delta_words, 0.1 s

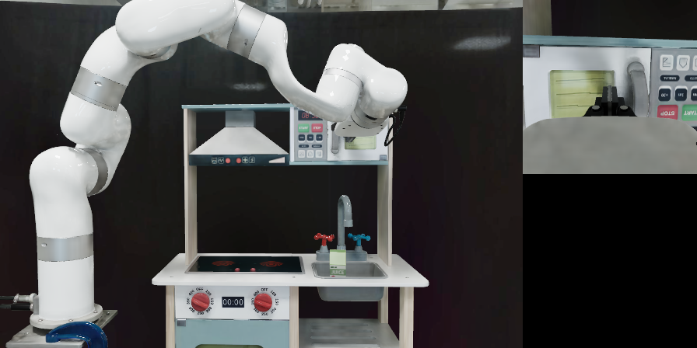R 207 -47 1110, -6 26 96, -100 1 -6, 0. Camera 269, 0 4 100, 100 1 0

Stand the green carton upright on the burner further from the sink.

R down 3 near 26 tipaway 0 open 15
